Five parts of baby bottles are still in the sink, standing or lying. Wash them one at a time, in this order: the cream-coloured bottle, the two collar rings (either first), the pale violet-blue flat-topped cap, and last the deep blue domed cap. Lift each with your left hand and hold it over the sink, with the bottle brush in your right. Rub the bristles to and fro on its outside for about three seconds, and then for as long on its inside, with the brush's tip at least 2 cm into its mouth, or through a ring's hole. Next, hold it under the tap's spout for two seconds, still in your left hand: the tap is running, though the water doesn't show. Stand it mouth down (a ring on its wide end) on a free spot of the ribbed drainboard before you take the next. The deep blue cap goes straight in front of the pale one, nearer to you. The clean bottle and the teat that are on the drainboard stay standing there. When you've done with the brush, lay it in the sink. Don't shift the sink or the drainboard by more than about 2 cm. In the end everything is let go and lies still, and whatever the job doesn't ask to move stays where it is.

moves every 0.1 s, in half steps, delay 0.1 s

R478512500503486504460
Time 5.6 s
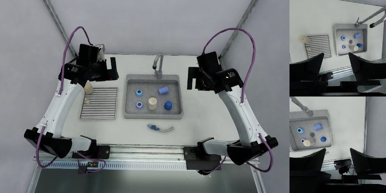C560 R573657361513577562599491490090 L461655373521571568597479492091

R455522500505474505460
R429550486503454508460
R408560476506442509483
R398574463508430511488
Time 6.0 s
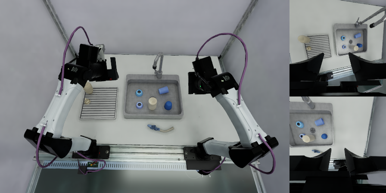C560 R566667357503580559599492507040 L461655373521571568597479492091

R389580459508424511500
R385584457508416513500
R381582456508412513500
R376580455511408514500
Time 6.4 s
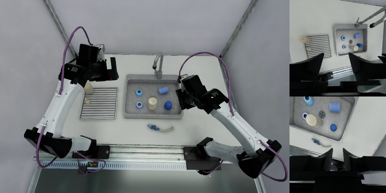C560 R552684346479583552590495544037 L461655373521571567597479492091

R372576452513404516500
R373574449513404518500
R375576447511406518500
R396578453507420517500
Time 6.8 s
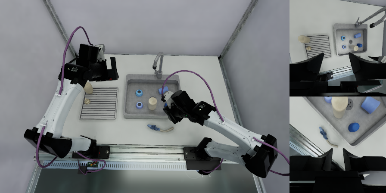C560 R538701335457583535561498579037 L461655373521571567597479492091

R413586456504434511500
R444574469501456508500
R464560478501470506500
R471526495504482509500
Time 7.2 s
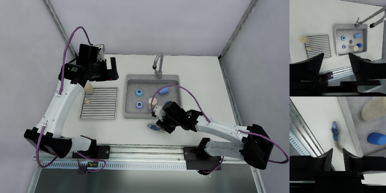C560 R532715327452585521540500592037 L461655373521571567597479492091

R474504505504490511500
R475492506504492511500
R477490506504494509500
R480492503503494508500
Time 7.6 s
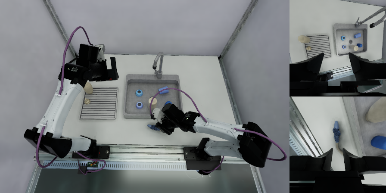C560 R530718327450584519537501593037 L461655373521571567597479492091

R484494503503494508500
R486492502503496508500
R490494502501496506500
R494498501
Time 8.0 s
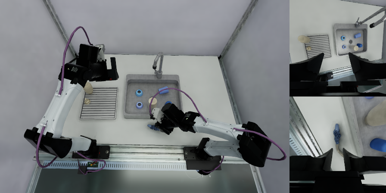C560 R528717327447583519535500594037 L461655373521571567597479492091

R498500498
hold
hold
R504502499
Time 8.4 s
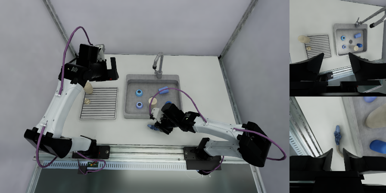C560 R528717327446582519534501594037 L461655373521571567597479492091

R504502499
R504502499
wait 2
R494514503502502502500
R489528506505504505500
R492544503505504503500
R496548503502504502500
R497538505502506500500
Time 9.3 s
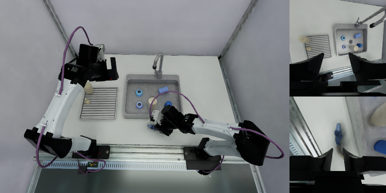C560 R529724326447583517533501594037 L461655373521571567597479492091

R497528507502506500500
R495512509502506502500
R496504511502506502500
R496498511502506502500
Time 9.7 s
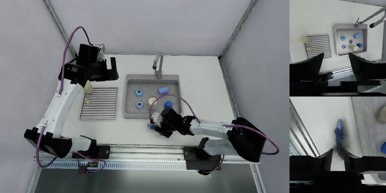C560 R529727325447583517533501594037 L461655373521571567597479492091

R497498509502506502500
R497500507502506502500
R499500506502506500500
R499500508
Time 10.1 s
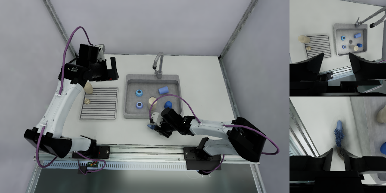C560 R528727326446582518533501594037 L461655373521571567597479492091

R501500506
R501500504
hold
hold
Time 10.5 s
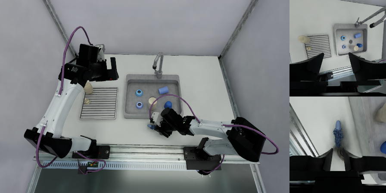C560 R529727326447583519535501594037 L461655373521571567597479492091

hold
hold
R498498500500498502464
R498498500500498502464
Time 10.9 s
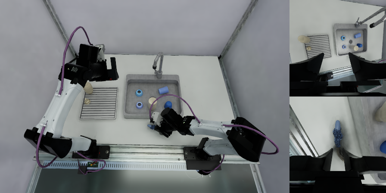C560 R529728326447583519535501594025 L461655373521571567597479492091

R498498500500498500476
R498498500500500500490
R498498500500500500490
R498498500500500500490
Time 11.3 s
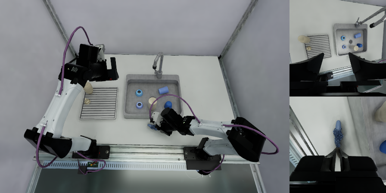C560 R529727326447583520536501593011 L461655373521571567597479492091

R525492479492490491490 L520504509508506501487
R552488458485480482490 L542508517517512503487
R576456460483474483490 L579534512519526507490
R590426470484470491490 L605546506522536508500
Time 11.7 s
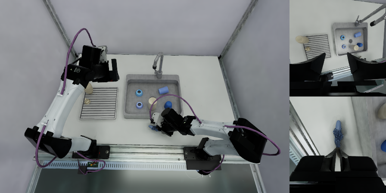C560 R532727324450585516532502595011 L464658372523571566597480488079

R602396500491474497490 L623558496524544510500
R608388513496476501490 L633564495526550510500
R620398523497482496490 L639566496528556509500
R623408531495488493490 L644568497528560509500
